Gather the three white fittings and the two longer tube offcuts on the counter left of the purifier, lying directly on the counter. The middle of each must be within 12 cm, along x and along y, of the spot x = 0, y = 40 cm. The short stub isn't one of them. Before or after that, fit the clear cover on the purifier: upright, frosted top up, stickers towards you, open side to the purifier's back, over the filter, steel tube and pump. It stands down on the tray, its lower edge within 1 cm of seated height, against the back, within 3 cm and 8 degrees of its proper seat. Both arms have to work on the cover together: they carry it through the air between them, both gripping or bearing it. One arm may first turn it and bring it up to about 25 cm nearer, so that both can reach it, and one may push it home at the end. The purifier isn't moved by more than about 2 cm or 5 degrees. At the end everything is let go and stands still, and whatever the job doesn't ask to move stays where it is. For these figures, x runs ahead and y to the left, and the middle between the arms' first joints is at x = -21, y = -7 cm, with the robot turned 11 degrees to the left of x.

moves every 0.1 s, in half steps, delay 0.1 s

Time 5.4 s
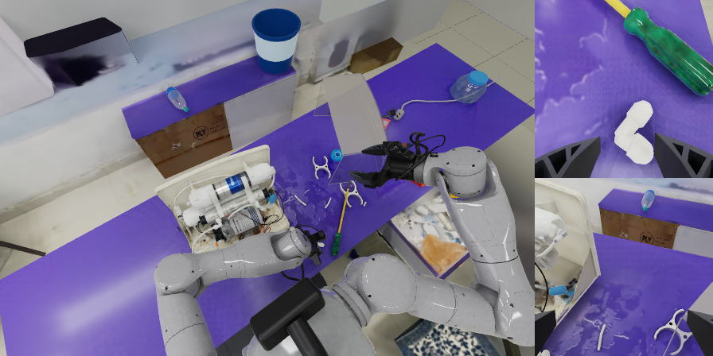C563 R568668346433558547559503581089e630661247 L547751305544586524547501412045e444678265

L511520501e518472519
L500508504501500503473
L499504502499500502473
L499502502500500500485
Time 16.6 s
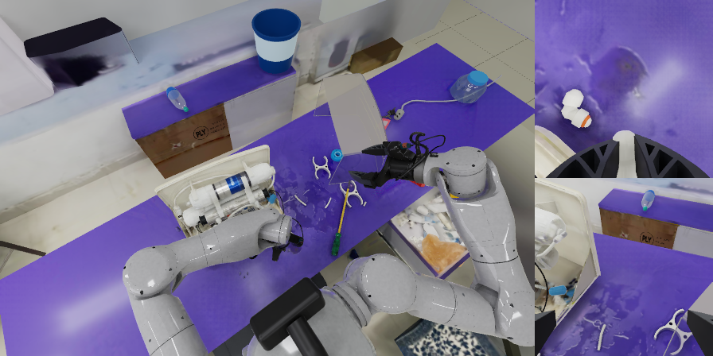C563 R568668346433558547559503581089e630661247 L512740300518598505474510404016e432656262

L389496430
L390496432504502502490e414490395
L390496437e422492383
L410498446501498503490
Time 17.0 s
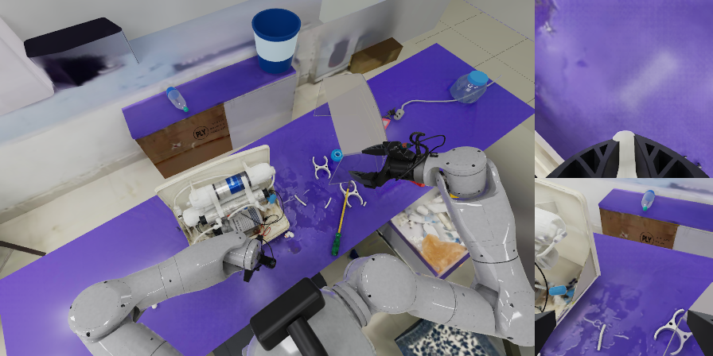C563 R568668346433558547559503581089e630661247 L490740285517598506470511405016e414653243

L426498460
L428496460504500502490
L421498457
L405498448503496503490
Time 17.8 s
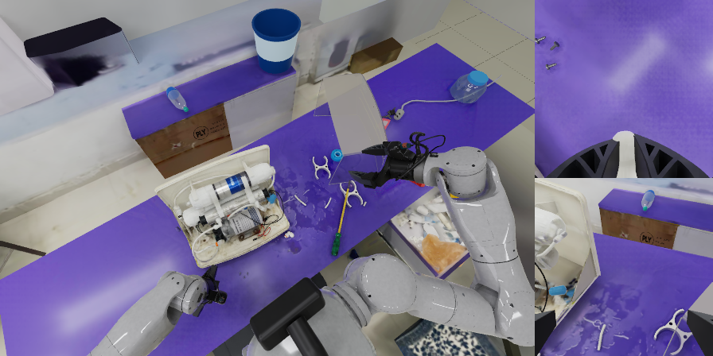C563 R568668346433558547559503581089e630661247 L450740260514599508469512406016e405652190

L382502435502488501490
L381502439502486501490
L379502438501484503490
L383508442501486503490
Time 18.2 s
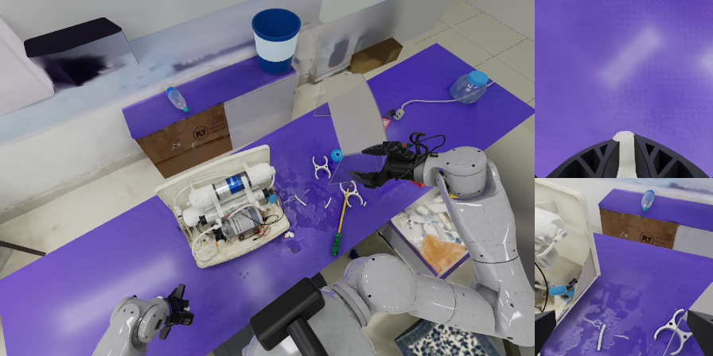C563 R568668346433558547559503581089e630661247 L430741248514599509473512404016e413655167

L387516444500486500490
L426542464500488500490e510488487
L464564483499492502490e491484511
L497558483
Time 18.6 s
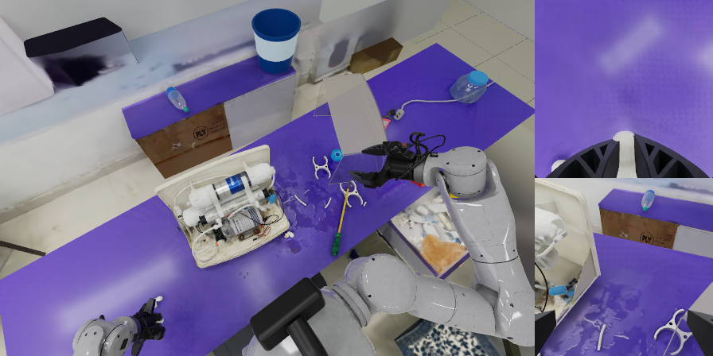C563 R568668346433558547559503581089e630661247 L411749239512599511481513403016e418656159

L500536491
L497514501500500500515
L497504501500500500515
L499500502502500501511
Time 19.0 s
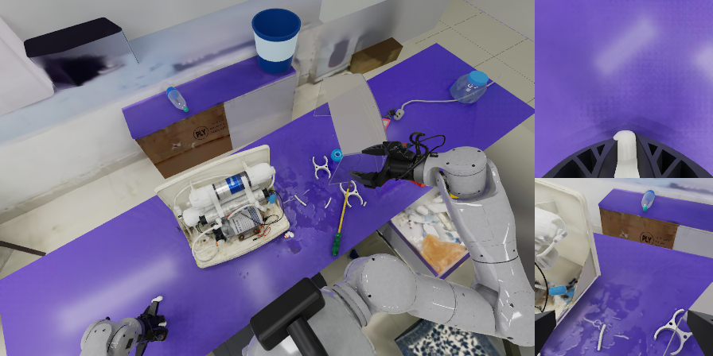C563 R568668346433558547559503581089e630661247 L411754238513599509481512402028e417655161

hold
hold
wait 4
L499484502
L499468502
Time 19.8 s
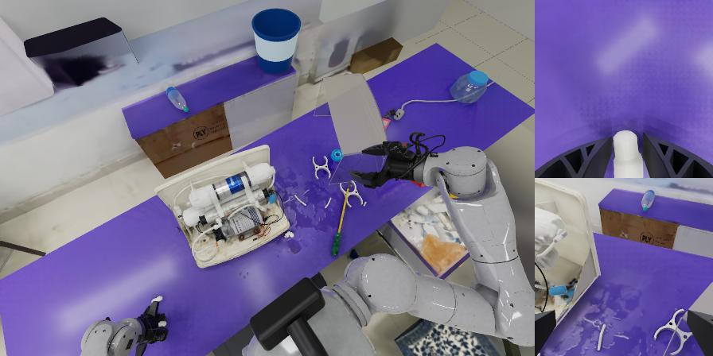C563 R568668346433558547559503581089e630661247 L412753238513599510481512403030e417655161

L518444515500504500500
L535426525500508500500
L572450548503514499500
L602482564501518498500
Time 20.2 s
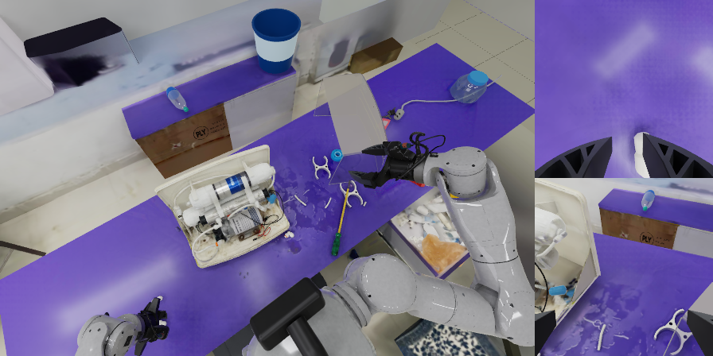C563 R568668346433558547559503581089e630661247 L419742243513599509477512403030e416655164

L621496568497524497500
L621498566496526498500
L622498565496526498500
L624498565497524497500e460530636
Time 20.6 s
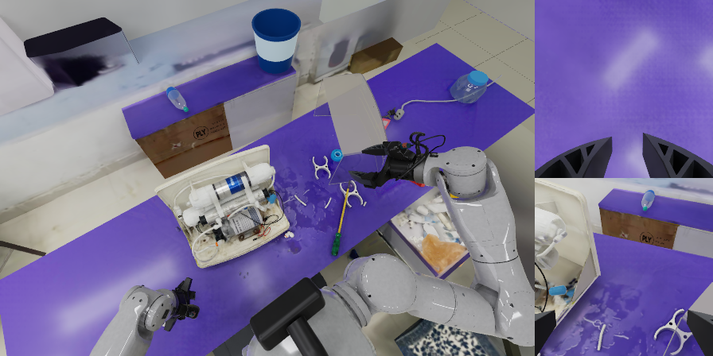C563 R568668346433558547559503581089e630661247 L440741255515599506465511407030e407656179

L622498569498524499500e475542647
L628502565497522497500
L623496567498520499500
L617492571499518502500
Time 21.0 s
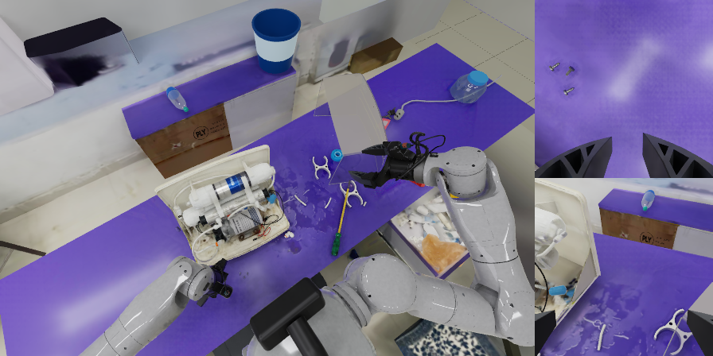C563 R568668346433558547559503581089e630661247 L467740272516599502452509413030e404661213

L601492564500516504500
L584492556500512504500
L573492553500508504500
L567492550500506504500
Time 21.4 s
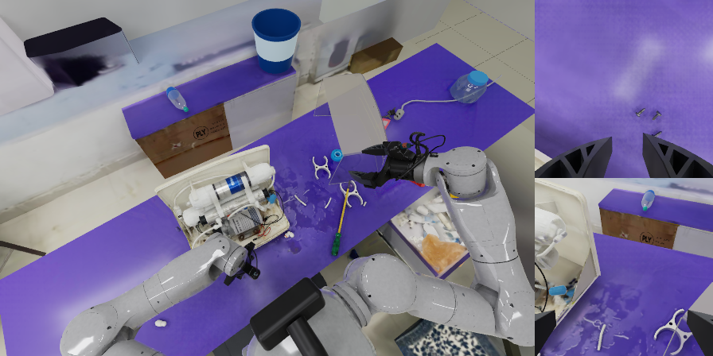C563 R568668346433558547559503581089e630661247 L483739282513599501445508417030e411663237

L582494562502506505500e570476602
L600494574504506506500e592470612
L606496581505508509500
L610500581506508507500
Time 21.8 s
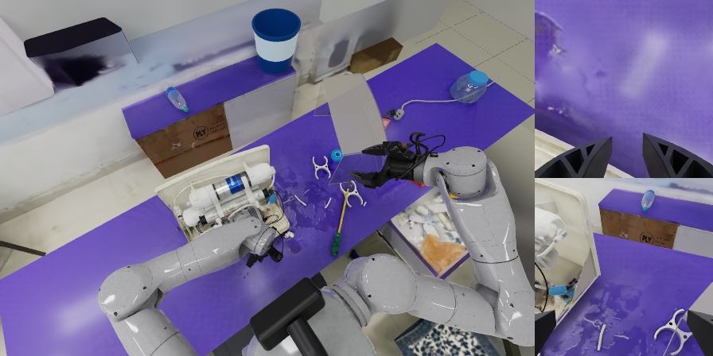C563 R568668346433558547559503581089e630661247 L500738296509600502443507418030e426661257

L601502573504506506500
L593504567504504506500e609482559
L567504546e582478537
L541502530503502503500
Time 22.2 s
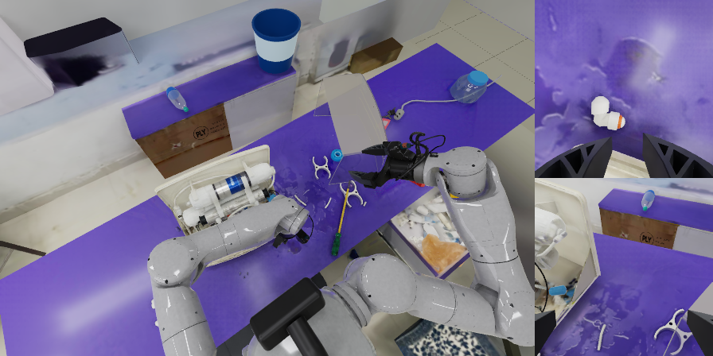C563 R568668346433558547559503581089e630661247 L520739311506600504440507420030e446659271

L518500515
L507500503
hold
hold
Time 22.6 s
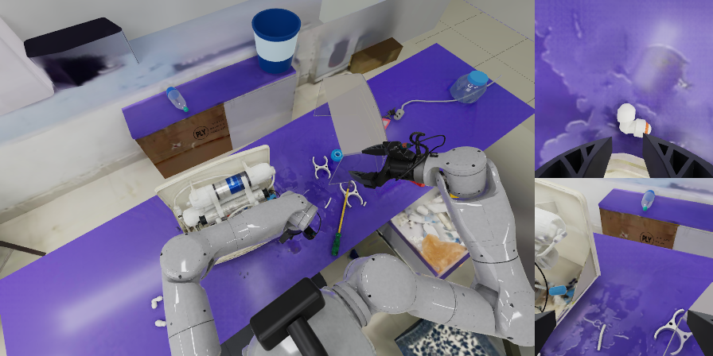C563 R568668346433558547559503581089e630661247 L523739313505600505440507421030e452658273

hold
L500510500
L501520503
L503544503500504500500
L506560505
L504558500
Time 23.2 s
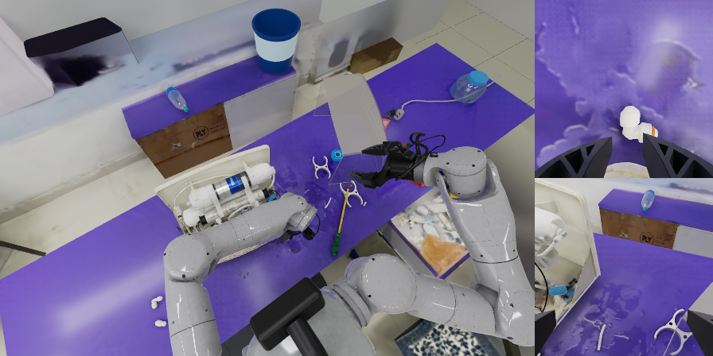C563 R568668346433558547559503581089e630661247 L523746315504600506438507422030e454661273

L505550498
L503534497
L503524497
L503512499500502500479
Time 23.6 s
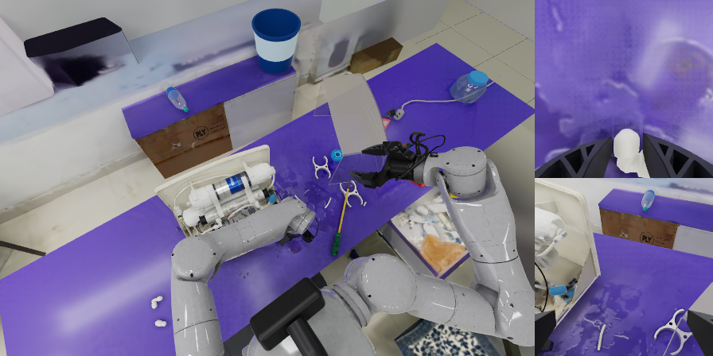C563 R568668346433558547559503581089e630661247 L524754315504600506438507422030e456665273

L503506499500502500479
L502502501500500500490
hold
hold
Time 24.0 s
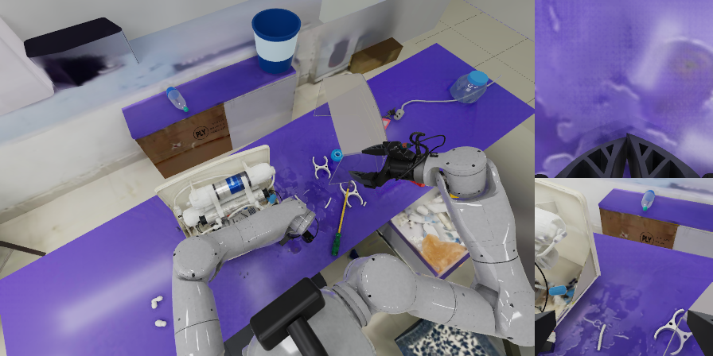C563 R568668346433558547559503581089e630661247 L524754315504600506438507422009e456666273

hold
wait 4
L500486500
L500470500
L510442507501488489500
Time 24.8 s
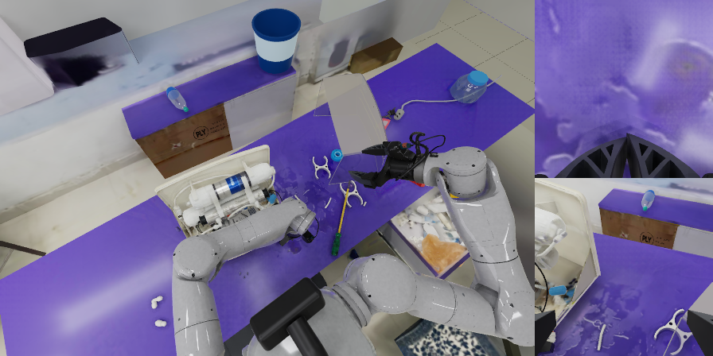C563 R568668346433558547559503581089e630661247 L524753315504600505438507422009e455665273

L519422515500476480500
L534442527498458466506
L547470532497444453506
L552490530496438446507
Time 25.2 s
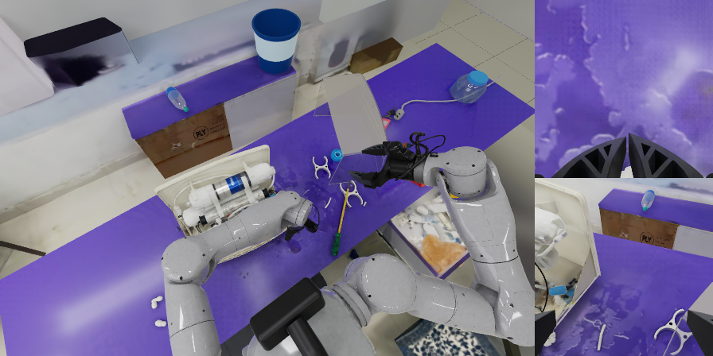C563 R568668346433558547559503581089e630661247 L530741319521597509460517410013e451667271

L556492528497438444500
L555496523500444447500
L553496520501450450500
L543498511500462461500
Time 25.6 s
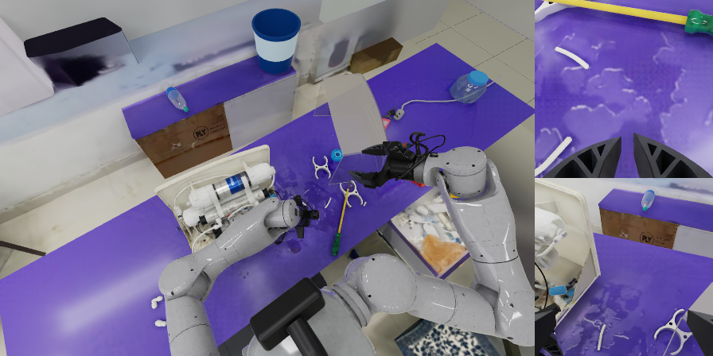C563 R568668346433558547559503581089e630661247 L541739327549583526510525404018e446687262

L533500509501470470500
L537502519498462471500
L542508528493452468500
L547518526482450472500
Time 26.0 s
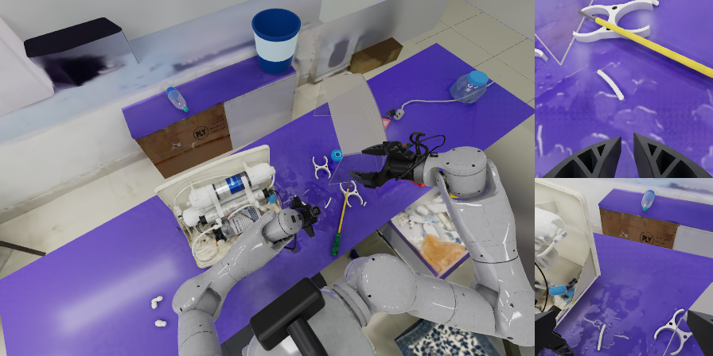C563 R568668346433558547559503581089e630661247 L549738334556569546547519414018e456705251

L542526528472450479500
L536518523476466485500
L526512514480478491500
L503506512491490500500e489474533
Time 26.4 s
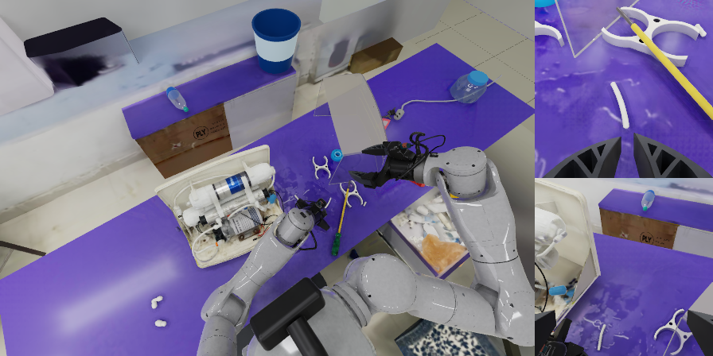C563 R568668346433558547559503581089e630661247 L556743338551571548570498429018e469711248

L496496509
L498498504
hold
hold
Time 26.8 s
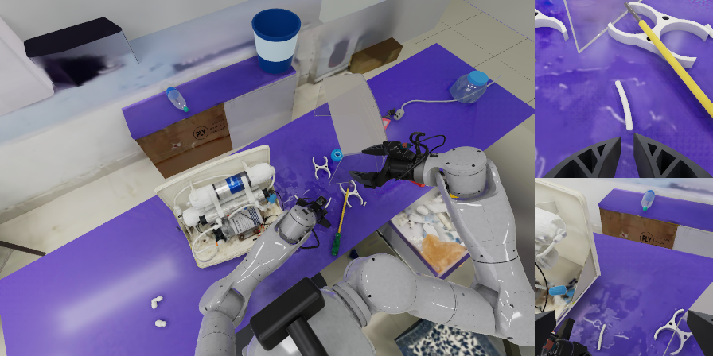C563 R568668346433558547559503581089e630661247 L555743339550572549571499429018e469708251

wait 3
L506508505
L512518512500496500500
L523536522500494500500
L533548528500492500500
L526542521e526482521
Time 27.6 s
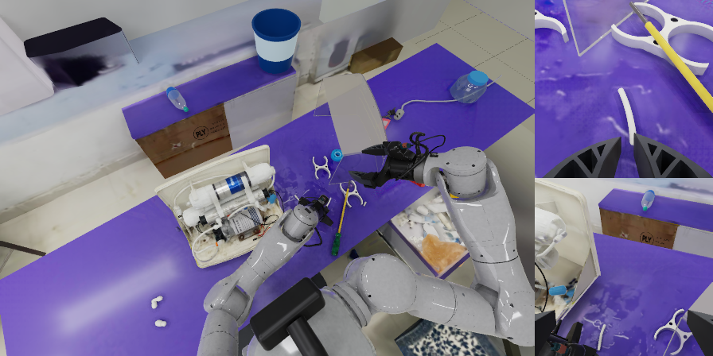C563 R568668346433558547559503581089e630661247 L558748343548571551573499432018e472708252

L521528512e510478522
L505516513
L503508508
L504506506
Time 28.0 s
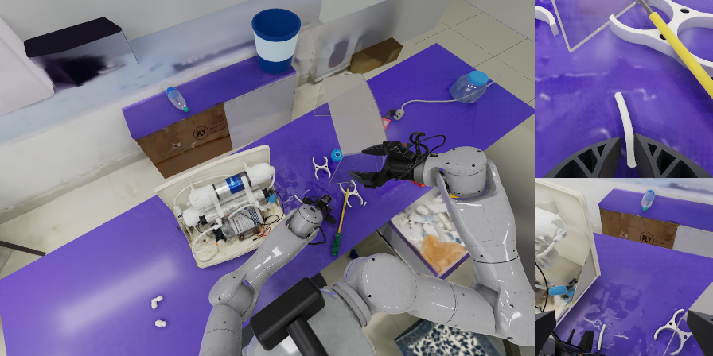C563 R568668346433558547559503581089e630661247 L562753346547572551574499433018e475705255

L505506504
L501504503500500500482
L500502500500500500482e491488511
L498502499500500500494e489488510
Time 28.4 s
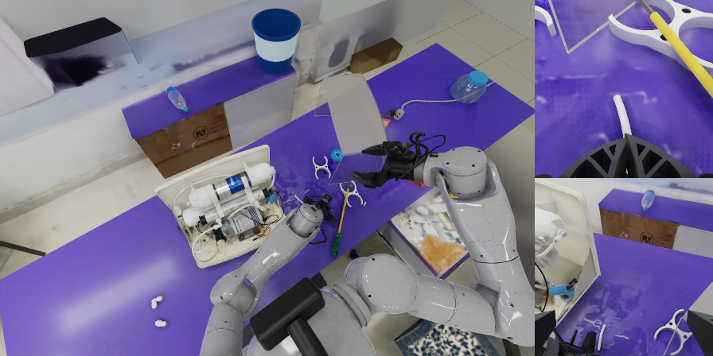C563 R568668346433558547559503581089e630661247 L563754346548571551574498433005e476704256

L492502503
L495502502
hold
hold
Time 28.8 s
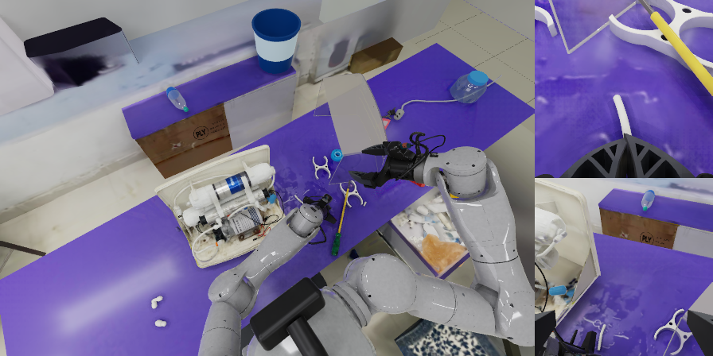C563 R568668346433558547559503581089e630661247 L563754347548572551574499432005e475703257

hold
L500502500500500500514
L500502500500500500505
L500504500
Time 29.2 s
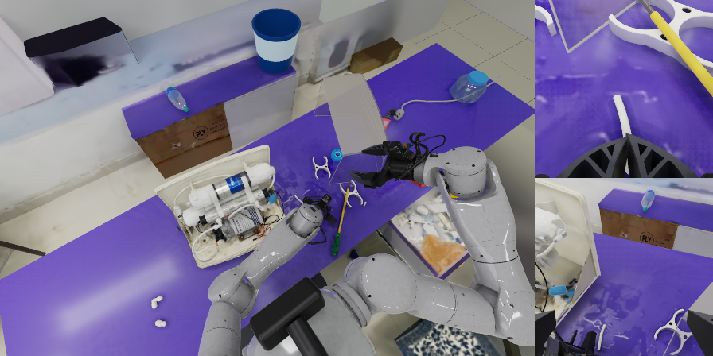C563 R568668346433558547559503581089e630661247 L563754347548572551574499433010e475703257

hold
L500502500500500500490e493488510
L500502500500500500491e492486512
L497500503501500503495
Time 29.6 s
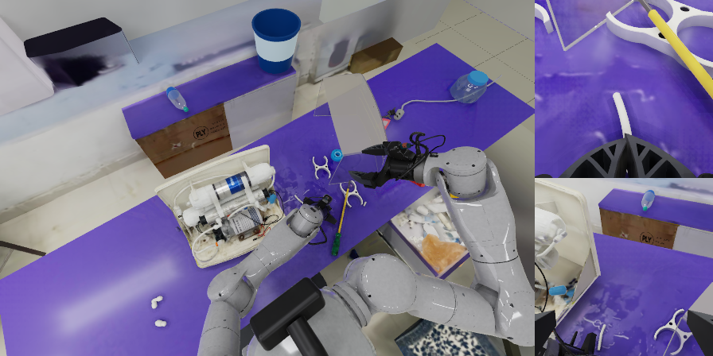C563 R568668346433558547559503581089e630661247 L563755347548572551574499432006e474702258

L500500500500500500495
L503500499498500499495
hold
hold
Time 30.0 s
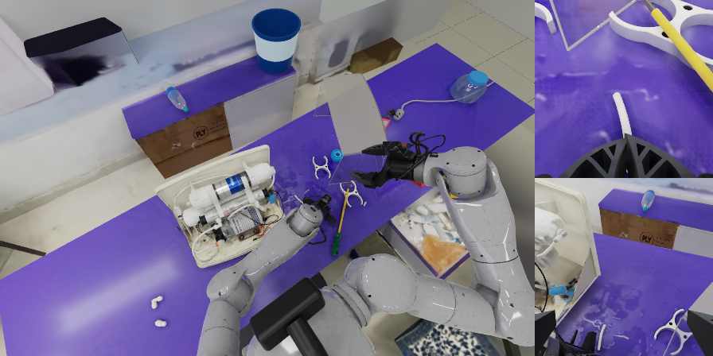C563 R568668346433558547559503581089e630661247 L563755347548572551574498433006e474702258

hold
hold
hold
L495486496
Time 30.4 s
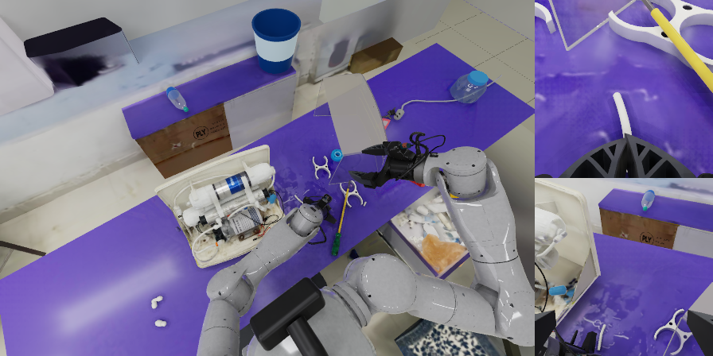C563 R568668346433558547559503581089e630660247 L563755347548572551574498433006e473702258

L491472491
Re500468487 L476444476502500501495
Re498458481 L463424461503500503495
R504504500 L442444434504498506495e433524465
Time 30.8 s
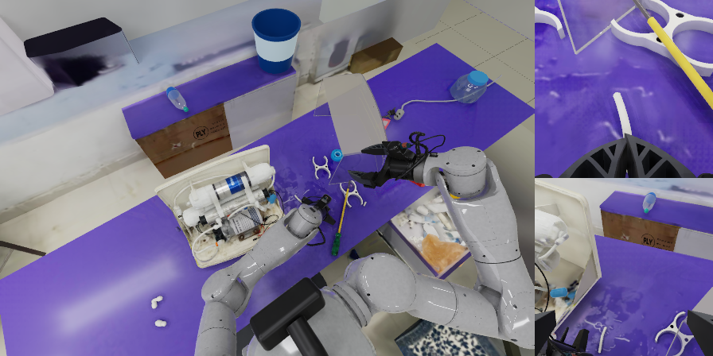C563 R568668346433558547559503581089e630658246 L558745342546573551574501432006e466703256

L423472410506496511495e411518459
L411494396505496518495
Re496456485 L411492396505498518495
Re495452482 L409492401506498511495e401492448
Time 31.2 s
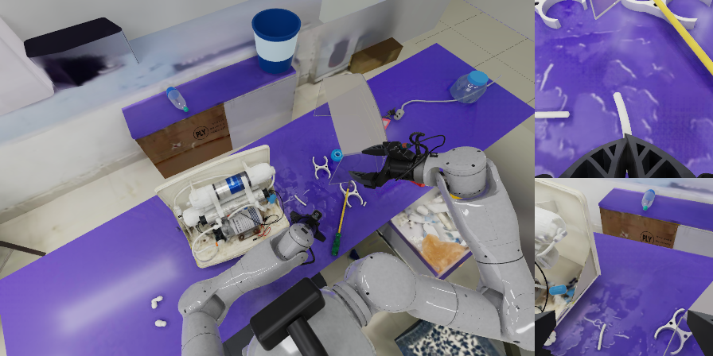C563 R567668346433558547559503581089e630656245 L543741325537575555576510435006e451706248

R504502500 L402494407507498510495
L393498412507496503495
L392498413506496496495
Re494468489 L383502420506496492495e373428387
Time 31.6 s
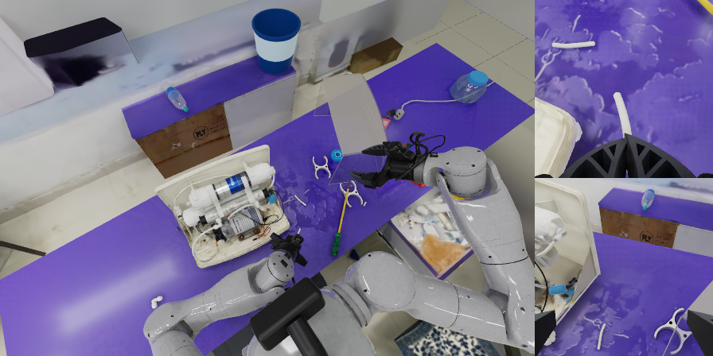C563 R568668346433558547559503581089e629651243 L521739304534572560577516438006e428700229

Re494466489 L379500429509496491495e381402371
L375502441509496491495
L385504448506494487495
L398504458504494491495
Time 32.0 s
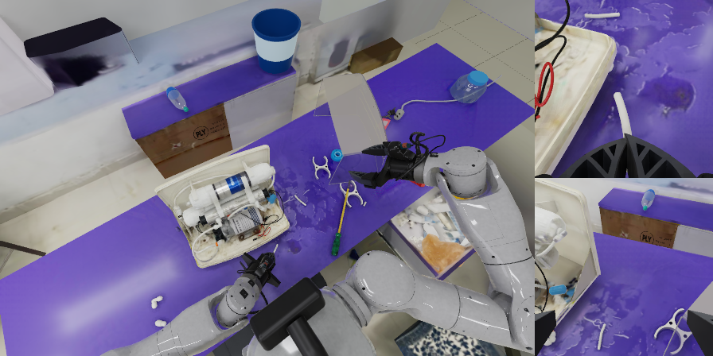C563 R568668346434558547559503581089e629648242 L499738291541564565579511440006e410684204

L413504465504496491495
R493516501498500499489e495480496 L407502462505496489495e506430382
R487532500497502497489e497482497 L390508456503494488495e519426381
R472570498493502492466 L375512452501490487495
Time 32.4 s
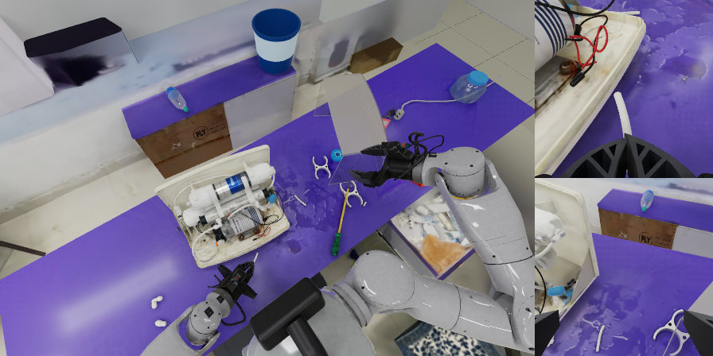C563 R567671346435559547560502580079e629646242 L482738283547556569581505441006e409668180

R461596498492502490471 L364512451501490489495
R450618495488502488460 L360510451496488494495
R446626493486502487474 L358508455495488496495
R450610488489500491481 L363504459496488498495
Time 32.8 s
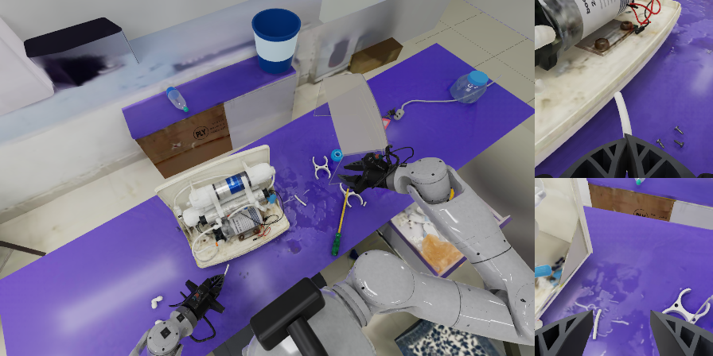C563 R559693347443568546564501577028e630646247 L456739273547552571584497446006e414655166

R459590488490498493493 L362506461495486502495
R466586489490500493500 L363504464491488505495
R466586489493502492500 L362504465489488506495
R456606486491502491500 L363502468490486508495e503478499
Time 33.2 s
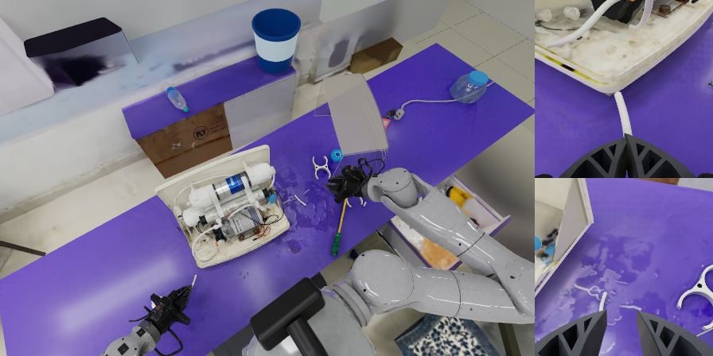C563 R553711347448573544565501576021e631648259 L428740265540557571589495454006e417649161

R448626485489504491500 L363504468489484510495e498482504
R447624482489504491500 L371512459483486508495
R451612482491502491500 L370510462483486508495
R465580486493502492500 L370508471487486509495
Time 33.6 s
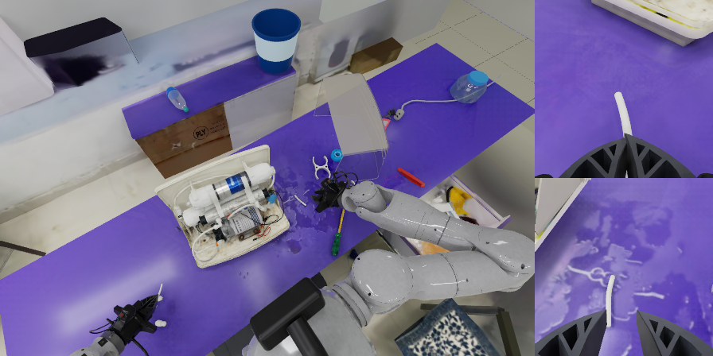C563 R543735346456579543569499573021e630650275 L400742258529567568593496464006e417648162

R477554487494502495500 L374512473490488508495
R487526494 L420540483493492506495
R496510494 L460566495497496503495
L495560498
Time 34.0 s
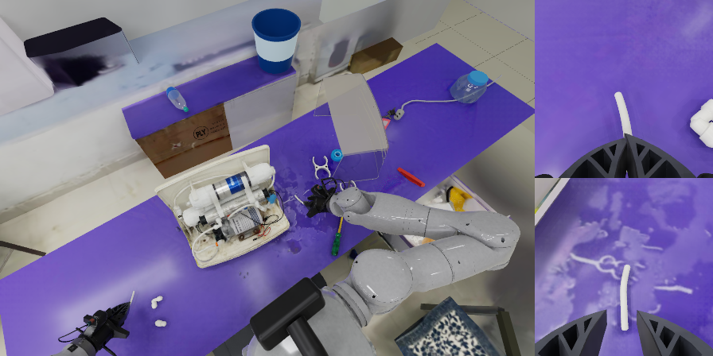C563 R540741345458581541569499572021e628653284 L382749254522572566595499470006e414653165

L501538498
L503516499500500500515
L503508499500500500515
L502502501500500500511
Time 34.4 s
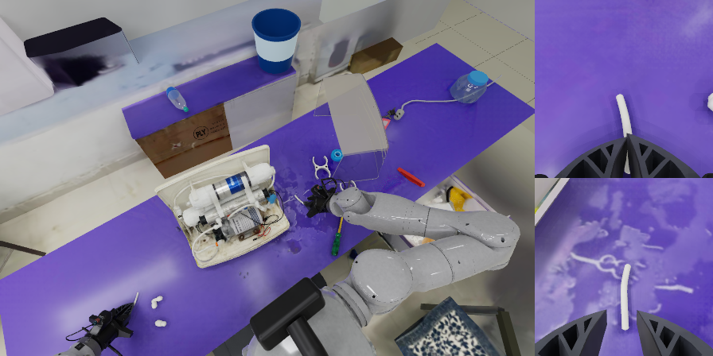C563 R540742345458581541569500572021e628653284 L382754254522572566595499470018e413656167

hold
hold
hold
R495512506 L500490496
R491522511 L498478490
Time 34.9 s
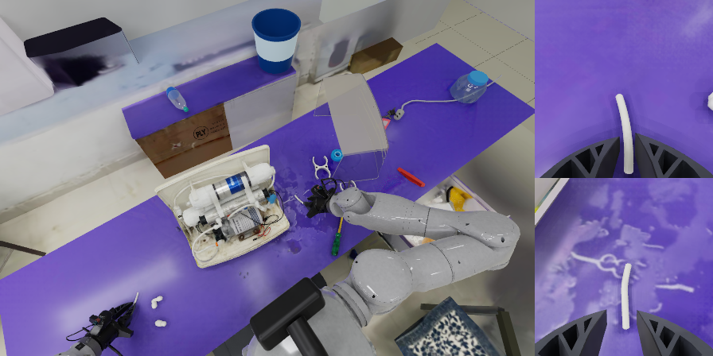C563 R540742345458581541569500572021e627653286 L383754253522572566595499470020e413655166

R482544520 L489448480
R475558526 L486424474
R478550519 L468404468501500503514
R485534513 L458394463501500503514
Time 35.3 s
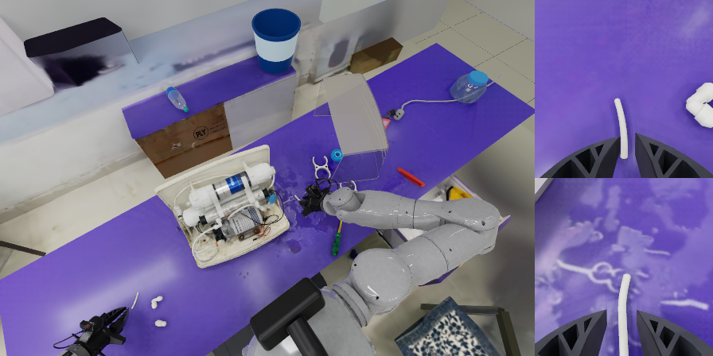C563 R536750349457581541569500572021e624655294 L381743249523572566595498469023e415650163

R491520509 L451402467501498503519
R495512506 L452414469501498503513
R496508505 L467440481502498501510
R497508503 L476462489502498501505
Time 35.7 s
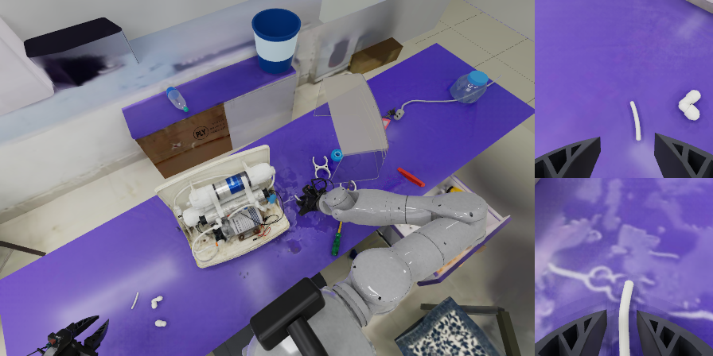C563 R534754351458581541569500572021e621657299 L373725242523572566595498469046e419645159

R499506502500502500479 L491482496
R500504500500502500479 L495492498e501488503
R500502500500500500492 Le499490502
R501502498498498499494 L500504496
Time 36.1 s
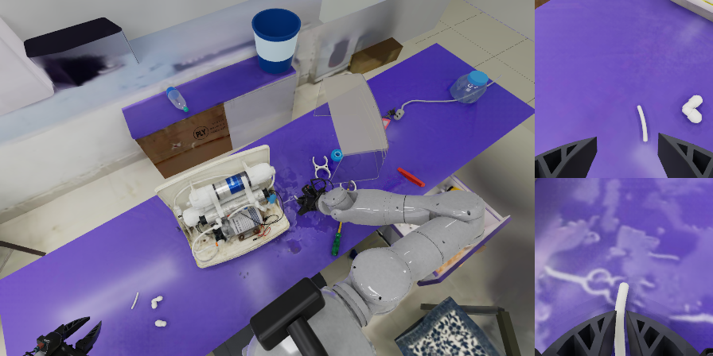C563 R534755351458581541570500572007e621657299 L371721241522571566595499470049e419644159

R501502498498498499494
R502502501500500500494
hold
hold
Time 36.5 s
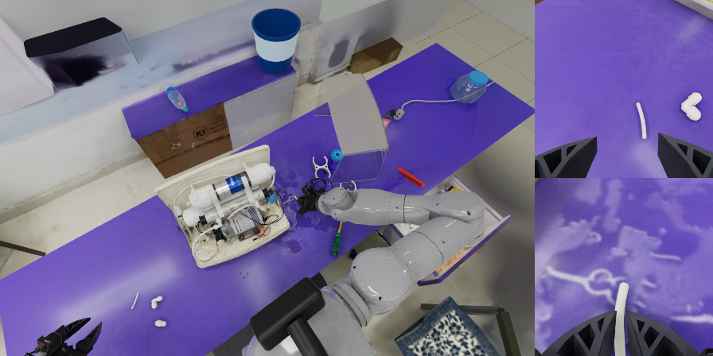C563 R534755351457581541570500572007e621657299 L371722241522572566595498470049e419644159

R504488495
R508472493
R504438477498494499494
R501412465496488498494
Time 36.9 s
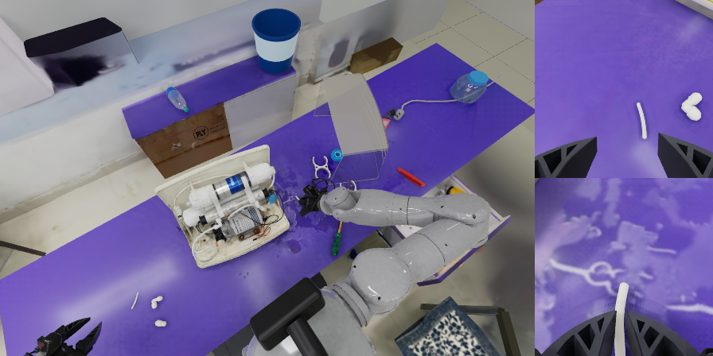C563 R536750348459583538568500573007e623656296 L371722241522572566595498470049e419644159

R469426433490468493494
R443450404483448488494
R424462393483444490494
R420468395483448490494
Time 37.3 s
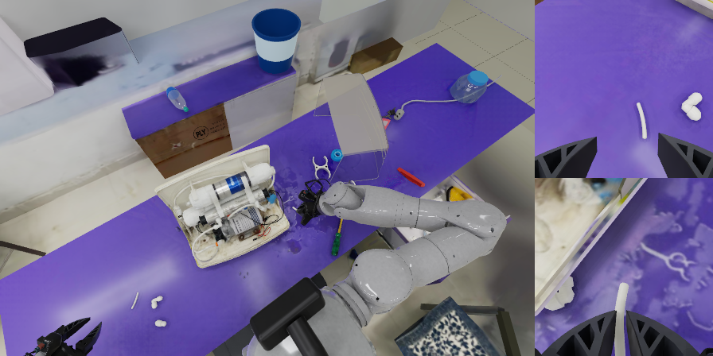C563 R528739329458590515543505590007e623655295 L371722241522572566595498470049e419644159

R412478394485456493494
R408482398491466496494
R407488396495472498494
R404490397496476500494
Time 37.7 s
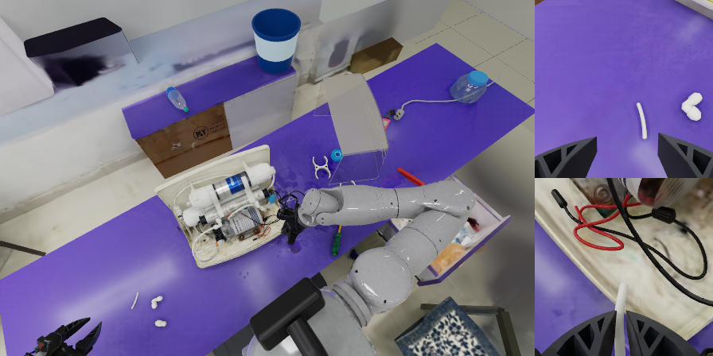C563 R513737311462592498522512597007e613659309 L371722241522572566595498470049e419644159

R406492398496480500494
R410494404499484502494
R424496421498488504494
R439498432498492504494e400498540
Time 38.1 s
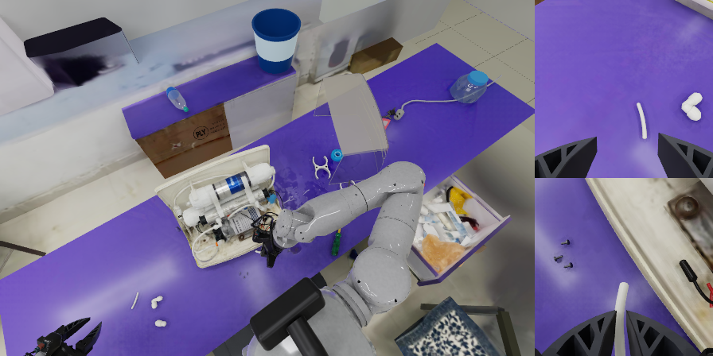C563 R493736290462592491510514599007e588663326 L371722241522572566595498470049e419644159

R438500439501494503494e392496534
R433500434501492503494
R418500421500490504494
R405502410502488505494
